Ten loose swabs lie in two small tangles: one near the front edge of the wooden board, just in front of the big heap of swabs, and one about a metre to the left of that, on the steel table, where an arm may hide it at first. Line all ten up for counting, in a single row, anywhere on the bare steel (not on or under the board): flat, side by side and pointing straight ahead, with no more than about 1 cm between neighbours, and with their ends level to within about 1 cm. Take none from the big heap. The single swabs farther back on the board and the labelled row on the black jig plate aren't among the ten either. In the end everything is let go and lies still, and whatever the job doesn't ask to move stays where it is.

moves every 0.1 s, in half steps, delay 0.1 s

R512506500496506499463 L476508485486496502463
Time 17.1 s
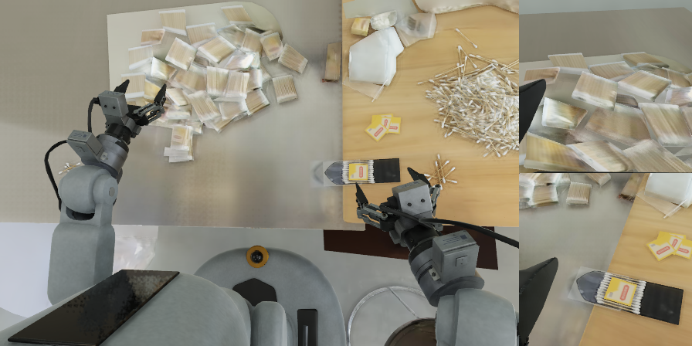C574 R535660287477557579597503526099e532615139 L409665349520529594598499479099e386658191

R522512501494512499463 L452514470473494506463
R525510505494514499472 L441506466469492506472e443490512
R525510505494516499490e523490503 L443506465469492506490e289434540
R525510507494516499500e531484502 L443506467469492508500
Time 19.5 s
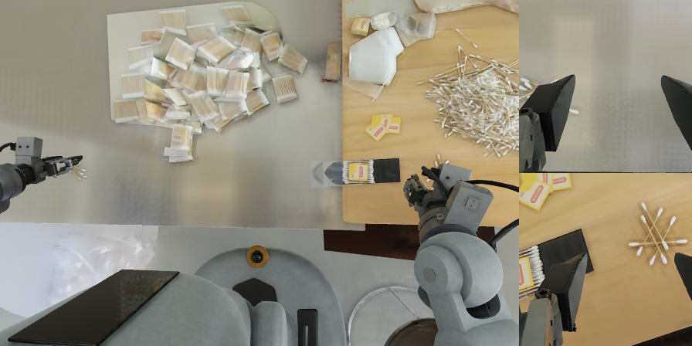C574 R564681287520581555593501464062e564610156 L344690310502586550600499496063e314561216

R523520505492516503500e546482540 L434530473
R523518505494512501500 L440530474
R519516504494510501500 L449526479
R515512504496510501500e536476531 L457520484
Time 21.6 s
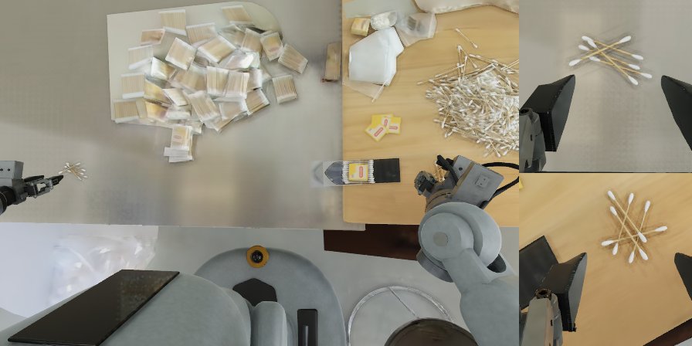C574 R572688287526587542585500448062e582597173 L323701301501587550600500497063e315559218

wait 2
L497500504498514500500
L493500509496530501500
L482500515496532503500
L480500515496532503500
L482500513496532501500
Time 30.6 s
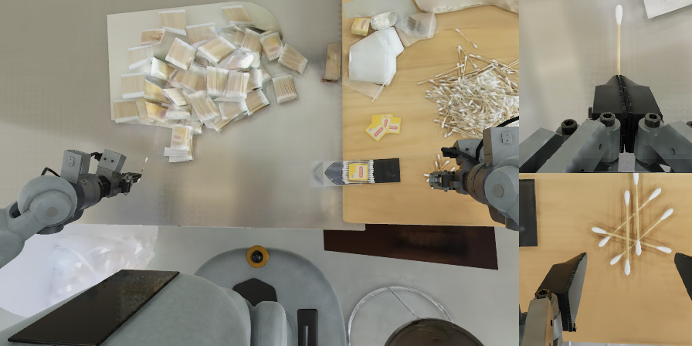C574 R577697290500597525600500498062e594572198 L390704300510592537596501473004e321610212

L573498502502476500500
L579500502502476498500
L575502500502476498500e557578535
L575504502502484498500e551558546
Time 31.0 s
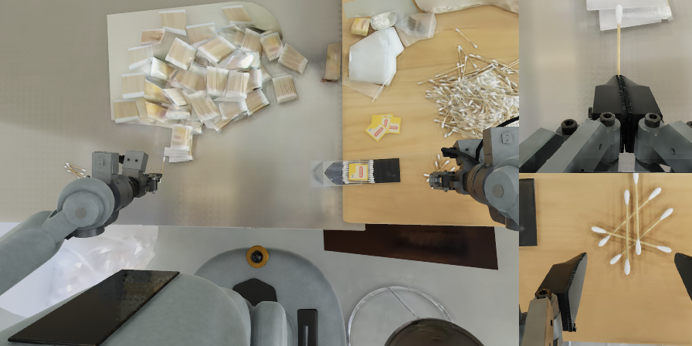C574 R577697290500597525600500498062e594572198 L405704300503592539600501490004e331628216

L571506505500490500500
L571510503
L571510503e543534547
L565512503e536522556
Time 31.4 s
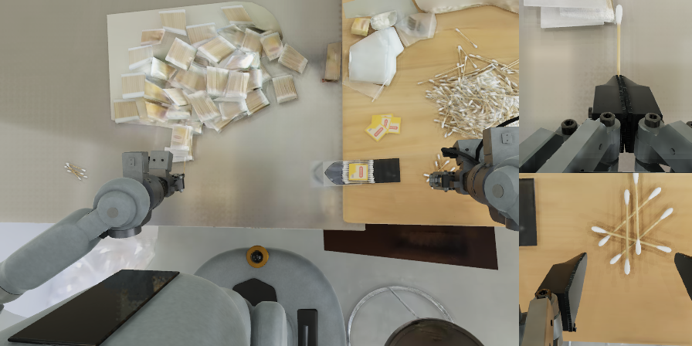C574 R577697290500597525600500498062e594572198 L420706299501592539600500497004e342639223

L566512507
L567516505
L567518505
L537512505e521504540
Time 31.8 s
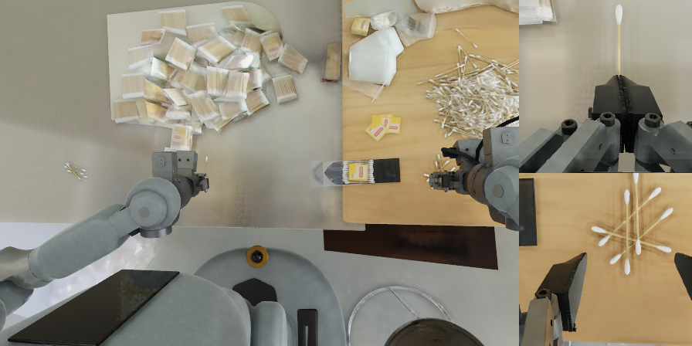C574 R577697290500597525600500498062e594572198 L434709300502592539600500496004e351645232

L531512504e514496543
L530512510
L541514505
L519510506
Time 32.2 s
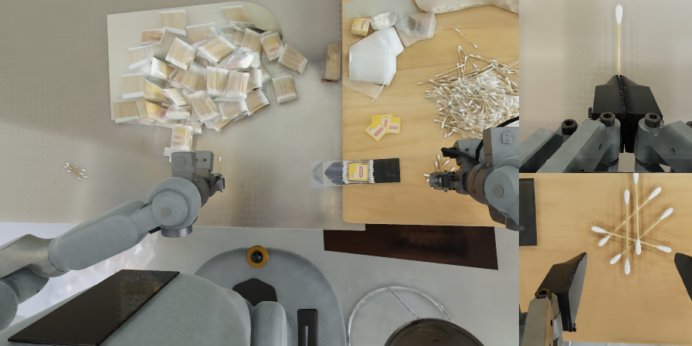C574 R577697290500597525600500498062e594572198 L442711300502592539600500496004e357647238

L513508506e507496523
L517508506e509496525
L519508506
L515506504
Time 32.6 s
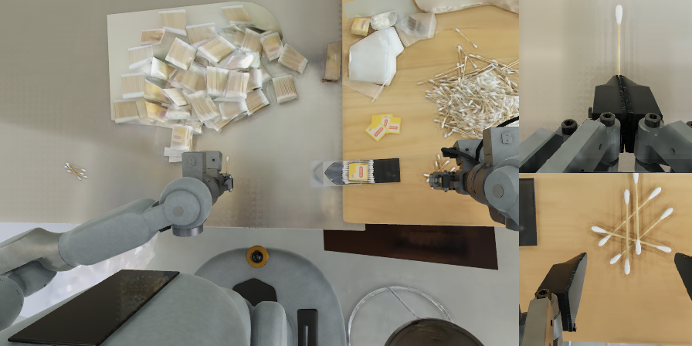C574 R577697290500597525600500498062e594572198 L446713300501592539600500496004e361648241

L511506505
L509504507
L509504505e504496518
L511504505e505496520
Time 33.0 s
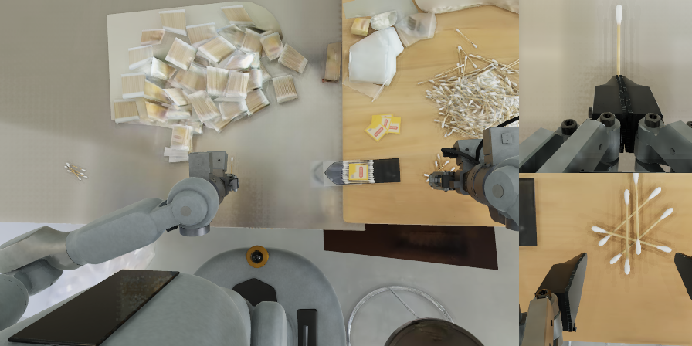C574 R577697290500597525600500498062e594572198 L449715300501592539600500497004e363649242

L509502505
L503502504
L501500504
L499498504
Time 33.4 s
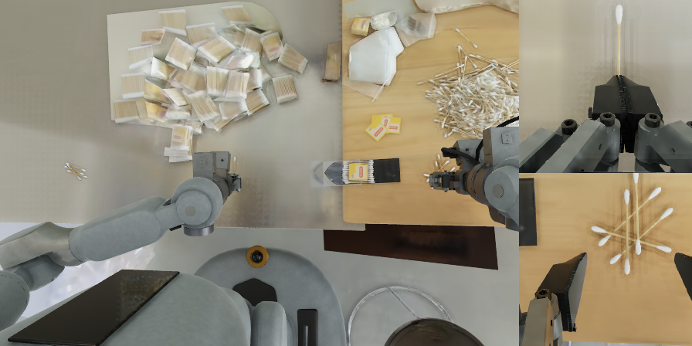C574 R577697290500597525600500498062e594572198 L450715301501592539600500497004e364649244

L501498504
L501498504
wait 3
R499508492498500500460 L508506499
R500518484494500501460 L516510498
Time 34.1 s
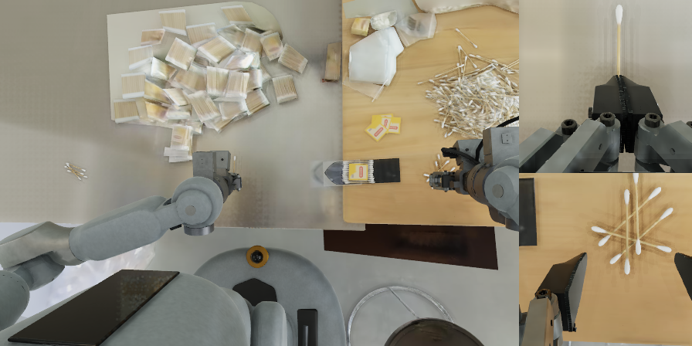C574 R577697290500597525600500498057e594572199 L450715301501592539600500497004e364649244

R498524484494500501460 L514516496
R499522492496500501479 L508518497
R497516496498500500490 L504514497
R498512498 L503512496
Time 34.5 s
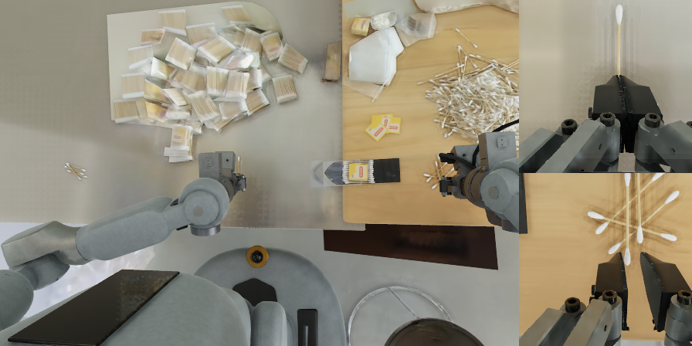C574 R577701287500598521600500498014e594572201 L453717301501592540600500497004e366649244

R498512500 L504512497
R500512500 L503514496
R498514500 L503514496
R496514501 L503514496
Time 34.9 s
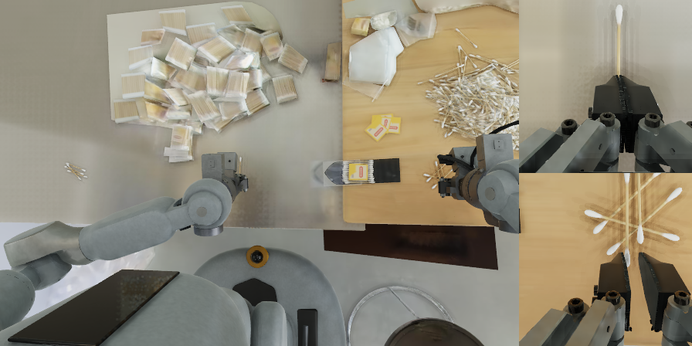C574 R578703287501598521600500498012e594572203 L453719301501592540600500497004e367650244

R496510499 L502510498
R498504500 L501506496
L499502496
L499502496
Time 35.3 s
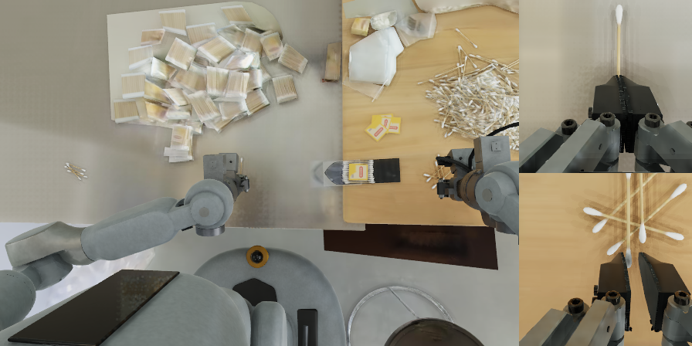C574 R577705287501598521600500498012e594572204 L454721301501592540600500497004e368650244

hold
hold
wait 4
R500498500500500500493 L500500500500502500505
R500498500500500500493 L500500500500502500505
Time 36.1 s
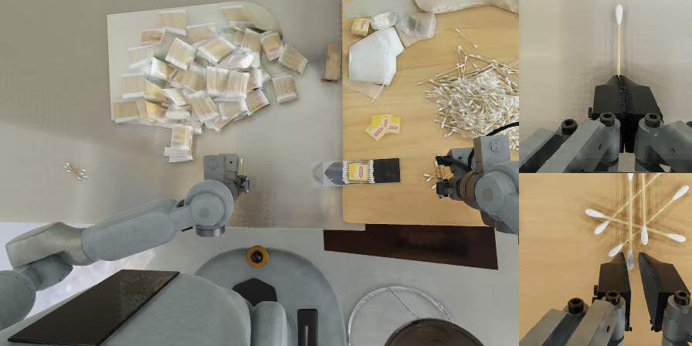C574 R577705287500598521600500498011e594572204 L454721301501592539600500497004e368650244

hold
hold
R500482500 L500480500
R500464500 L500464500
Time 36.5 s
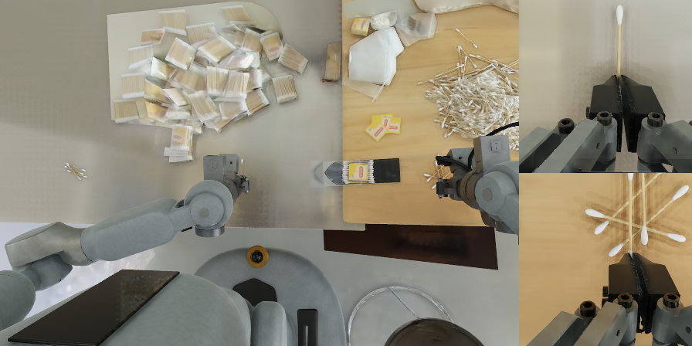C574 R577705286500598521600500498003e594572204 L454721300501592539600500496006e367650244

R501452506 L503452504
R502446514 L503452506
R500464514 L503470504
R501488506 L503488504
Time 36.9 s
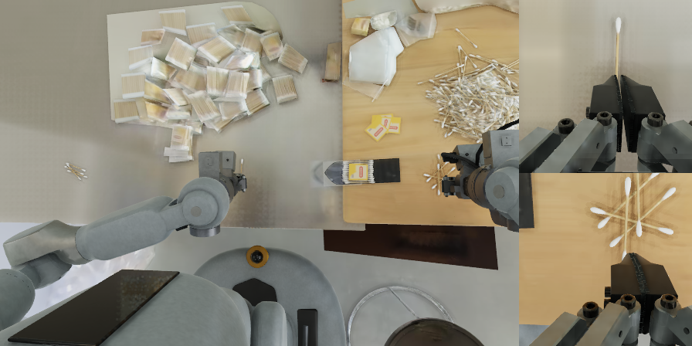C574 R577697287500598521600500498001e594571198 L454713300501592539600500496006e367650245

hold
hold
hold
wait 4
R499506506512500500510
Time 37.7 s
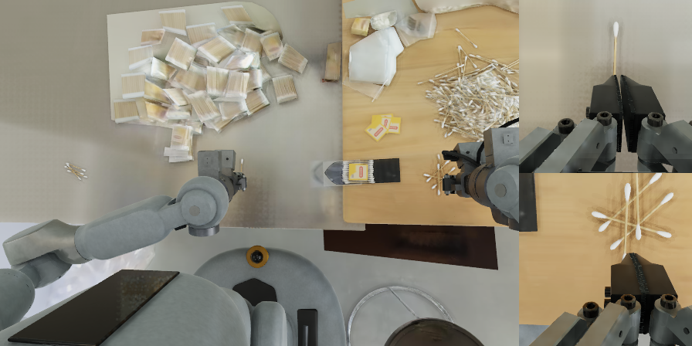C574 R577696287500598521600500498001e593571197 L454712300501592539600500496006e367649245

R498514512524500501510
R496524503528502500508
R496526501528502500500
R494526497528500500500
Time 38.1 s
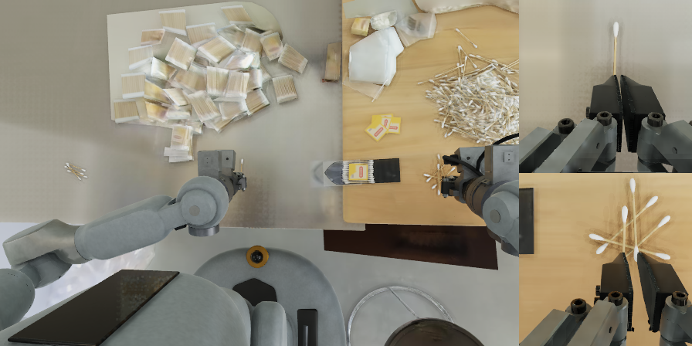C574 R577698291501592539600500498011e593570194 L454712300501592539600500496006e367649245

R495526495526500501500e495512480
R497520490514502500500e495518480
R498514500
R500506514
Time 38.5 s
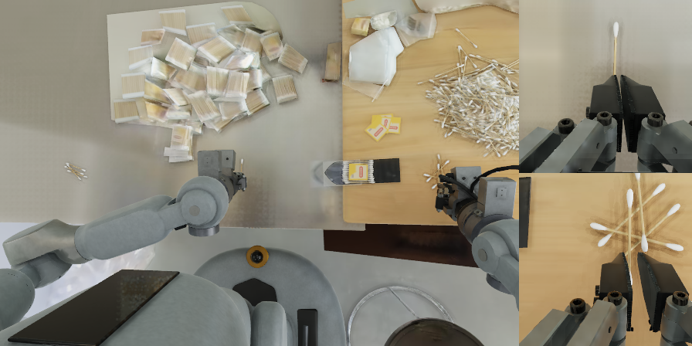C574 R577703288501586550600500497011e592571191 L454712300501592539600500496006e367649245

R500510512
R501506510
R501506510
R501508510
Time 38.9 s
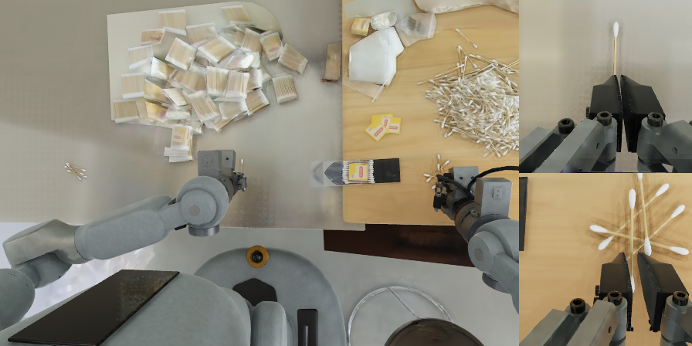C574 R577705289501586551600500497011e593572194 L454712300501592539600500496006e367649245

R501508508
R501504506e500506502
R501500506
R501496510
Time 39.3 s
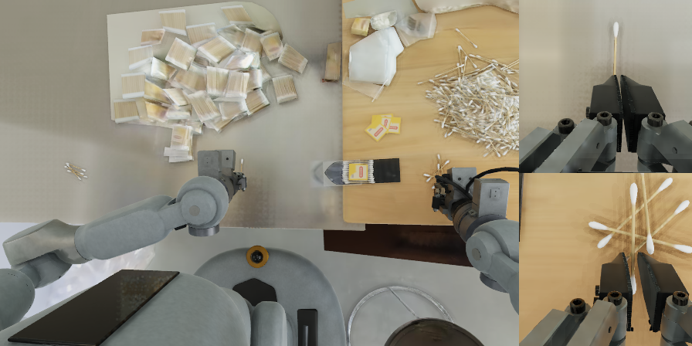C574 R576707289501586551600501497011e593572196 L454712300501592539600500496006e367649245

R501496508
R501496508
R501496508
R501496506
R501498504
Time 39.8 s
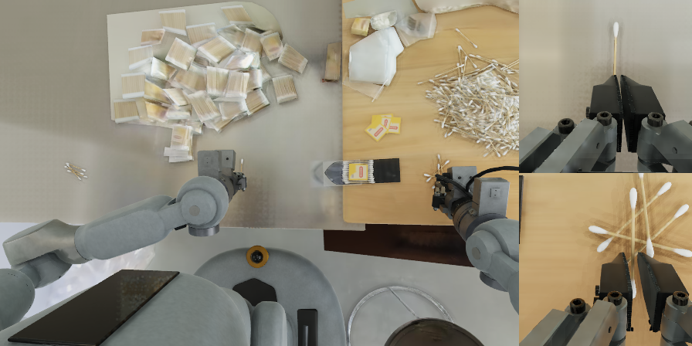C574 R577707290501586551600500497011e593572196 L454712300501592539600500496006e367649245

hold
hold
hold
R500500500500500500494
R500500500500500500494
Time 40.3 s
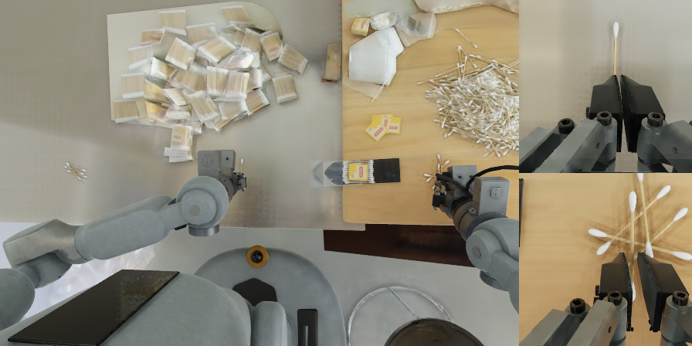C574 R577707290501586552600500497010e593572196 L454712300501592539600500496006e367649245

hold
hold
R500482500
R500464500
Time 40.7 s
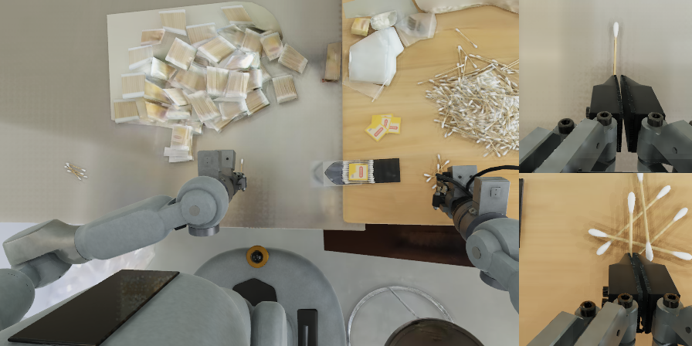C574 R577706290502586551600500497003e593573195 L454712300501592539600500496006e367649245

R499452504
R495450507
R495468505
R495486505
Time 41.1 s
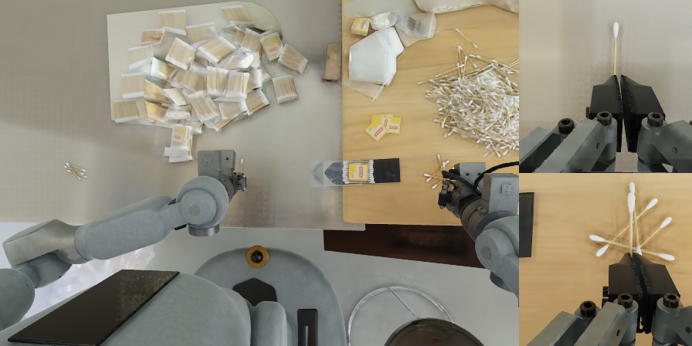C574 R577699290502586551600500496003e591573186 L454712300501592539600500496006e367649245

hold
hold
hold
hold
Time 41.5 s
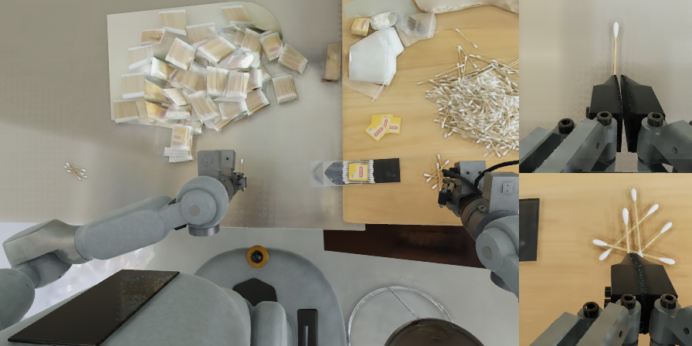C574 R577698290502586552600500497001e591573185 L454712300501592539600500496006e367649245

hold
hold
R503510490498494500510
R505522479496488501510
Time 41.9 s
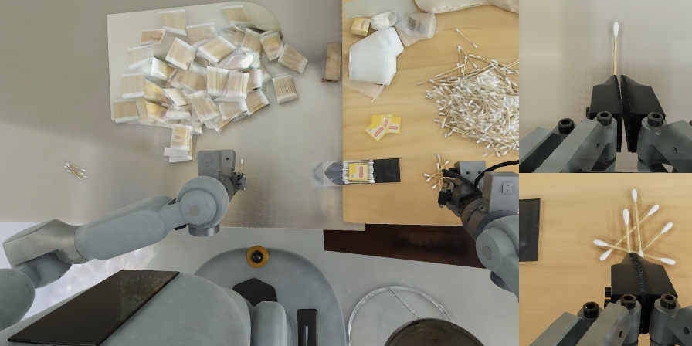C574 R576698290501586552600500498002e591573185 L454712300501592539600500496006e367649245

R511532478494488499508
R509536479494490499500
R504526485496492499500
R504524485
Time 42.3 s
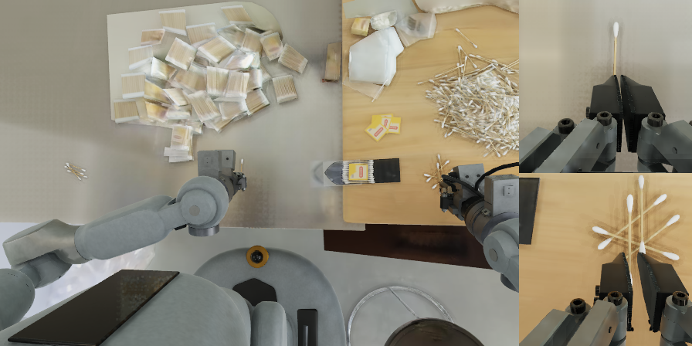C574 R577702288497586550600500506011e591573188 L454712300501592539600500496006e367649245

R501522490
R500522488
R502518488
R503518490
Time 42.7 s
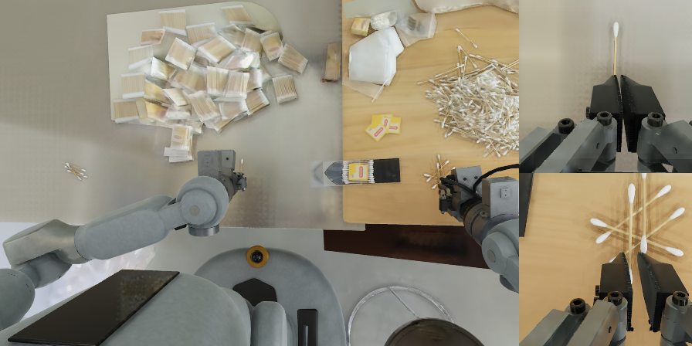C574 R577704288497587550600500507011e592572190 L454712300501592539600500496006e367649245

R501520492
R501520490
R502516488
R503510490
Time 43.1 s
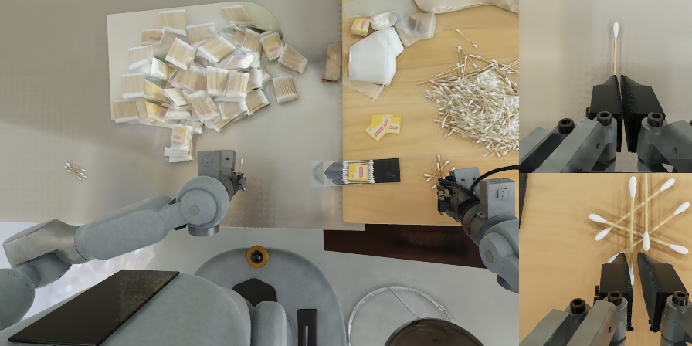C574 R577707288497587550600500507011e593572193 L454712300501592539600500496006e367649245

R501506492
R499506492
R501506492
R501506492
R499504494
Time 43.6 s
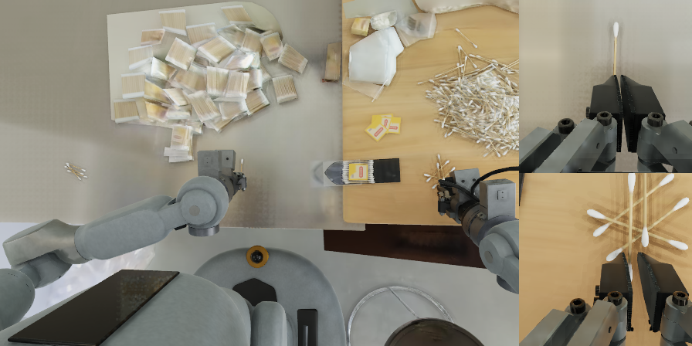C574 R578707287497587549600500507011e593572193 L454712300501592539600500496006e367649245

R499504496
hold
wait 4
R500504500
hold
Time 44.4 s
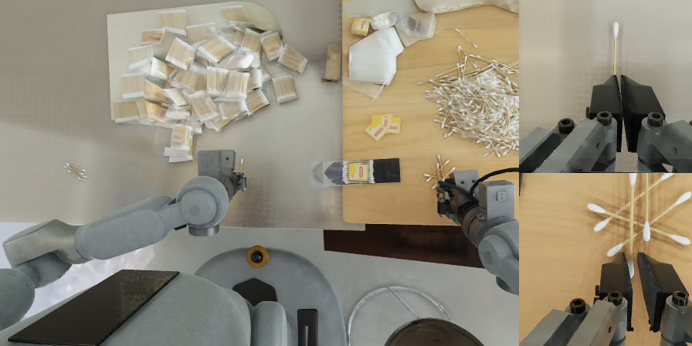C574 R578708287497587549600500507011e593572193 L454712300501592539600500496006e367649245

hold
hold
hold
R500500500500500500494
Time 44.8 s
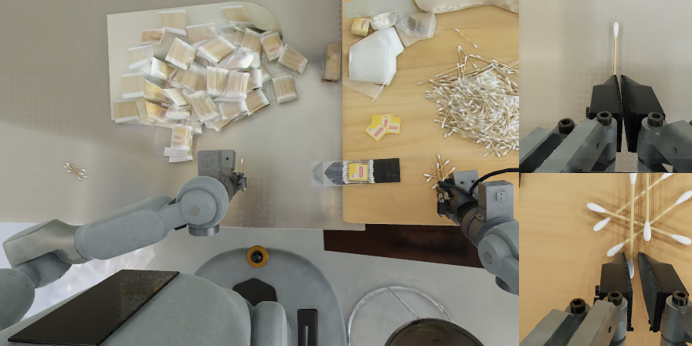C574 R578708287497587549600500507011e593572194 L454712300501592539600500496006e367649245

R500500500500500500494
hold
hold
hold
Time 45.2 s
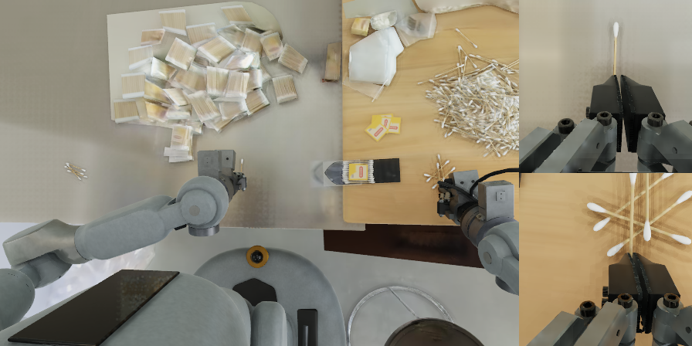C574 R578708287497587549600500507003e593572193 L454712300501592539600500496006e367649245

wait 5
R500484500
R500470500
R499454504
R497444506
R497460508
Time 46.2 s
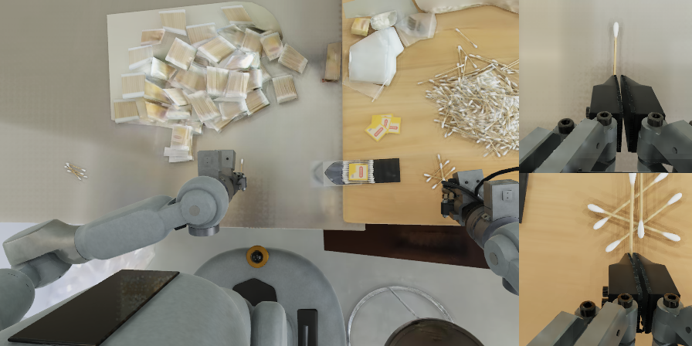C574 R578703285497588548600500507003e591572187 L454712300501592539600500496006e367649245

R497482508
R497496504
R498496502
R498496502
R498496502
R501498504
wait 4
R474496505 L473488496500500500540
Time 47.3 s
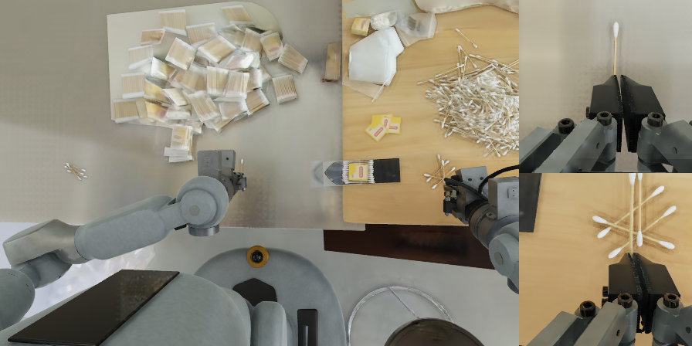C574 R578700286497587549600500507004e590572184 L454712300501592539600500496006e366649245

R448492507 L447478493500500500540
R424492508496500503500 L432474493500498500540
R422492506492500503500 L436476488500500498528
R424492508492500501500 L436480490500502498516
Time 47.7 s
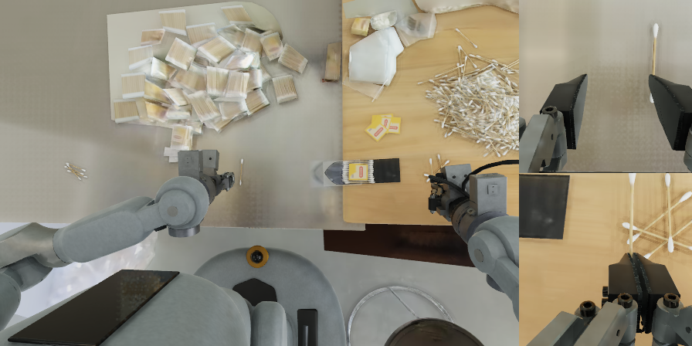C574 R569698287498588547600500505004e591573186 L443708300501592539600501497050e357645243

R426494508494500501500 L432482493500500500507
R424496506494500501500 L435484495e434450489
R424498506494500501500 L433486495e432444489
R424496508494500501500 L431486499
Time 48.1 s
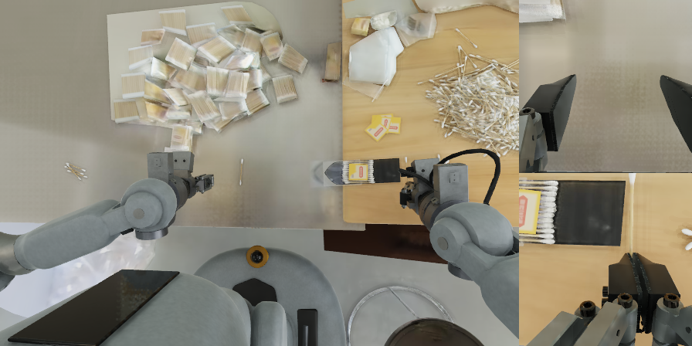C574 R555698289499590543600500504004e593573196 L429706298501592539600501497061e344637239

R426498506492500501500 L433486499
R428498508494500501500 L431488499502496500500
R428498508494500501500 L431492497500492500500
R428500504492502501500 L431494497500486498500
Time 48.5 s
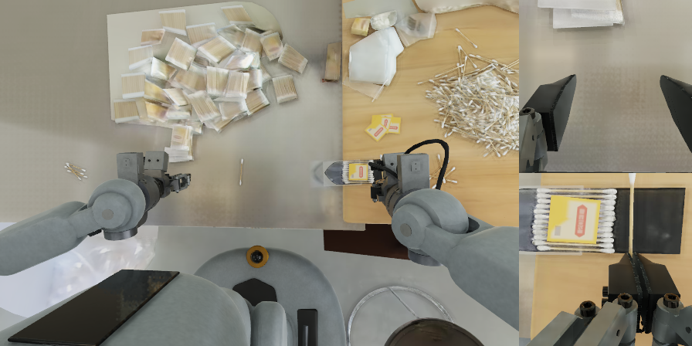C574 R542697291499592539600500502004e594572212 L414703299500592540600501499061e332626234

R428502502492500499500 L430494501502480500500
R430506501492500499500 L429496499502480500500
R429508497492500501500 L431496499502480500500
R429508499492500501500 L427496500500480500500
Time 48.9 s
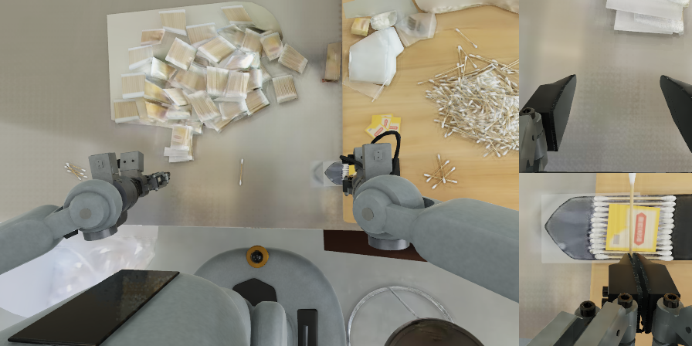C574 R528697293500594534600500500004e592572231 L400702299495591540599500512061e325617229

R431508497492502501500 L431498499500480500500
R431508499492502501500 L428498504502480500500
R431510499492500499500e454504593 L428500502502480500500
R432512501492500499500e448504594 L424502502500480502500
